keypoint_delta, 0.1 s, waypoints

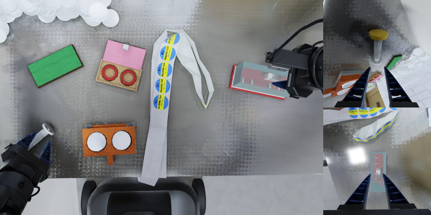R 330 695 122, -23 97 4, 18 0 98, 35. L -300 770 -46, 4 82 57, -65 -42 64, 39. Camera 839, 4 100 6, 100 -4 0

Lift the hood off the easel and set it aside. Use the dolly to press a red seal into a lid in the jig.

R500499500498500496499500505 L496500496497499502503502497
